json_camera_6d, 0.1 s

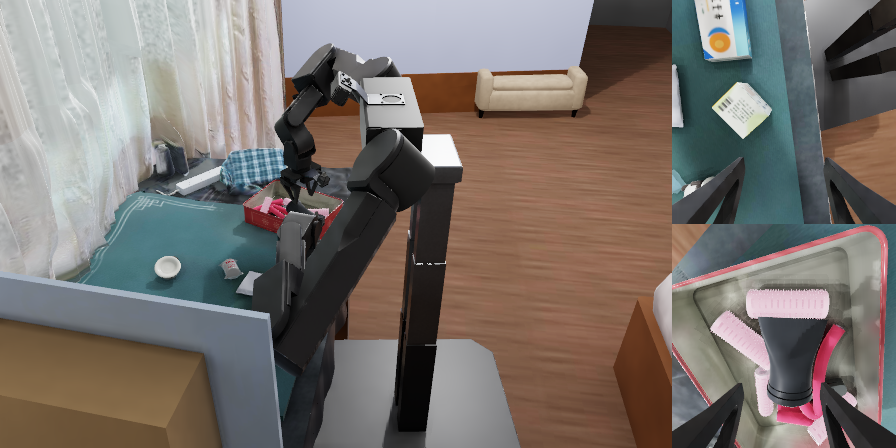R -95 -80 1785, 3 82 57, -71 42 -57, 58. L -61 118 1454, 7 65 75, 95 18 -25, 61. Base. Camera 1035, 0 -83 -56
{"right": {"position": [-0.095, -0.080, 1.785], "rotation": [0.705, 0.390, -0.592, -0.709, 0.421, -0.566], "gripper": 0.058}, "left": {"position": [-0.061, 0.118, 1.454], "rotation": [0.295, -0.736, 0.609, 0.953, 0.177, -0.247], "gripper": 0.061}, "base": [0.000, 0.000, 0.000]}

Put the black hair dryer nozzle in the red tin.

{"right": {"position": [-0.097, -0.097, 1.775], "rotation": [0.709, 0.389, -0.589, -0.705, 0.421, -0.570], "gripper": 0.059}, "left": {"position": [-0.061, 0.117, 1.454], "rotation": [0.294, -0.736, 0.609, 0.953, 0.177, -0.246], "gripper": 0.062}, "base": [0.000, 0.000, 0.000]}
